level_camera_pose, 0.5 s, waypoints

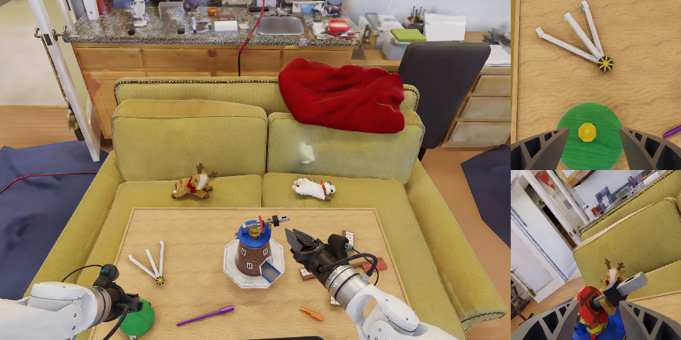R 104 695 516, -55 9 83, 71 58 41, 34. L -305 807 397, 8 85 52, 99 -1 -14, 37. Camera 979, 1 68 74, 100 -2 0
R526674379445509583571558541034 L424702349508585552599499486037

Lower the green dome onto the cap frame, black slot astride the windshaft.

R530673378430515570570537561034 L422703348505587549599500490038
